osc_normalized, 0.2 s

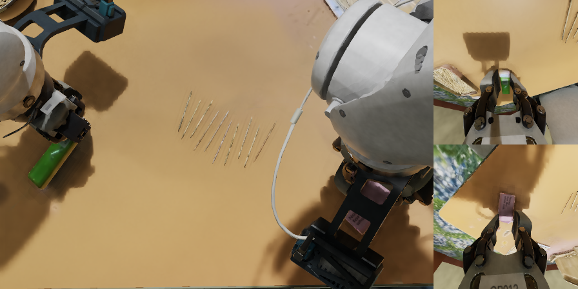R 270 -198 25, -11 7 -99, 52 85 0, 27. L 332 123 24, 0 0 -100, -56 -83 0, 19. Camera 149 -203 714, 22 23 -95, 5 -97 -22

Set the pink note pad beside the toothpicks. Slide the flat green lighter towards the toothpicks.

[-0.078, 0.005, 0.007, -0.009, 0.009, -0.114, 0.81, 0.109, -0.122, 0.003, -0.008, -0.014, 0.079, 0.92]
